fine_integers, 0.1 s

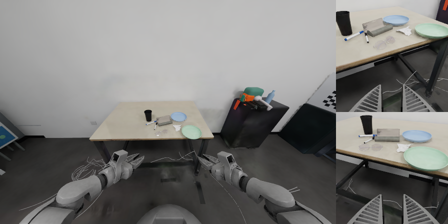R 413 -197 112, 77 36 -53, 42 -91 0, 31. L 413 195 112, 77 -35 -53, -42 -91 0, 31. Base. Camera 49 24 677, 85 0 -53, 1 -100 1
41338,-19693,11221,-25143,-5570,-14001,3091,41342,19516,11182,25226,-5534,13927,3071,0,0,0

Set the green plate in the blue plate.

41344,-19672,11211,-25163,-5561,-14004,3246,41342,19528,11156,25245,-5535,13911,3182,980,50,0
